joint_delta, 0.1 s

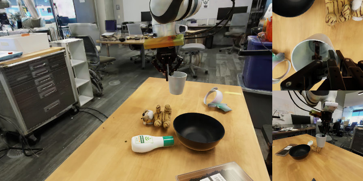R joints 3 26 -23 -101 8 119 61, 591 -197 184, -12 -1 -99, 99 11 -12, 5. Camera 425 440 433, 41 -81 -42, -90 -43 -5

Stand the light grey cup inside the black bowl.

R565377495347447527575495
